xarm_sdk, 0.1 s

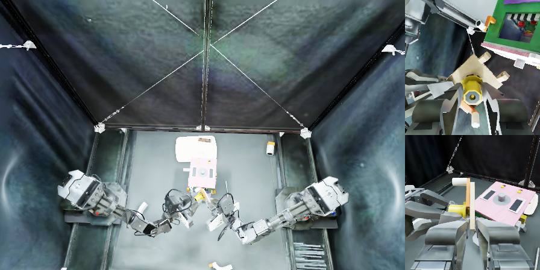R -12 -28 234, 68 61 -41, 60 -78 -15, 6. L -4 16 220, 61 -78 -16, 72 62 -32, 21. Camera -212 12 1254, 44 -1 -90, 2 -100 2
right.set_servo_cartesian([-12.0, -27.5, 233.8, -159.5, -64.2, 19.1])
right.set_gripper_position(73)
left.set_servo_cartesian([-4.4, 15.7, 220.2, -116.8, 69.2, -167.3])
left.set_gripper_position(281)

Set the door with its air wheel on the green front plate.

right.set_gripper_position(0)
left.set_servo_cartesian([-5.2, 15.0, 221.2, -123.6, 73.5, -174.5])
left.set_gripper_position(0)
